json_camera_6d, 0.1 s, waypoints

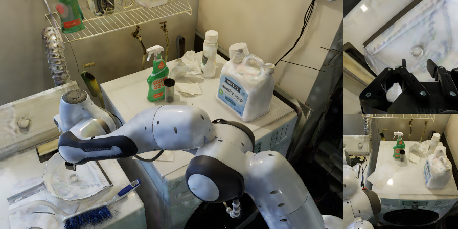R -358 178 1027, -24 67 70, -4 71 -70, 47. Camera 925, 0 -73 -69
{"arm": {"position": [-0.358, 0.178, 1.027], "rotation": [0.971, 0.194, 0.140, -0.042, 0.715, -0.698], "gripper": 0.047}}

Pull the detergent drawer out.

{"arm": {"position": [-0.285, 0.166, 1.000], "rotation": [0.974, 0.138, 0.182, 0.032, 0.708, -0.706], "gripper": 0.048}}
